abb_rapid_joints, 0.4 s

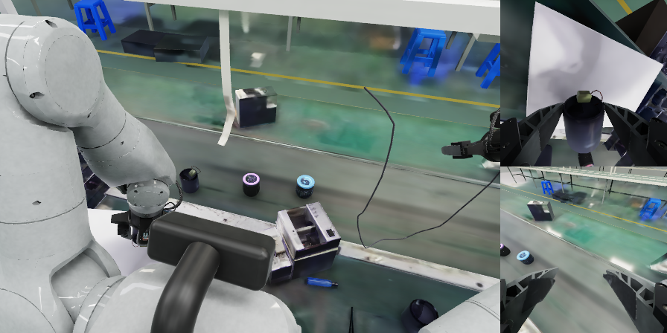R joints 29 -44 -58 -39 100 19 54, 642 -419 284, 66 39 -64, 51 -86 0, 78. L joints 110 88 -83 -137 -21 -12 -23, 255 309 112, 1 31 -95, -48 83 27, 61. Camera -87 -88 774, 70 22 -68, 31 -95 0
T_ROB_R: MoveAbsJ [29.1,-44.1,-57.8,-39.3,99.6,18.7,54.0], vmax, fine, tool0;
T_ROB_R: g_MoveTo 78.1;
T_ROB_L: MoveAbsJ [109.8,88.4,-83.3,-136.7,-20.7,-11.7,-23.3], vmax, fine, tool0;
T_ROB_L: g_MoveTo 61.3;

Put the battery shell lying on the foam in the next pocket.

T_ROB_R: g_MoveTo 78.7;
T_ROB_L: MoveAbsJ [107.9,88.4,-82.6,-136.5,-21.3,-12.7,-23.5], vmax, fine, tool0;
T_ROB_L: g_MoveTo 20.7;
